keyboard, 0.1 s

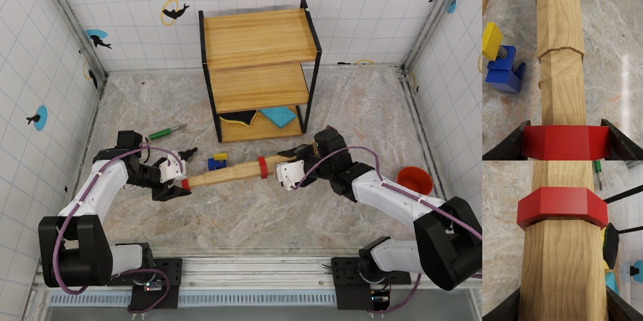R 86 826 455, -68 58 44, -15 -71 69, 53. L -186 832 397, 70 70 13, 17 2 -99, 52. Camera 951, -3 87 49, 100 4 0

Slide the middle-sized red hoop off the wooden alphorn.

R> x12 L> a7 x10
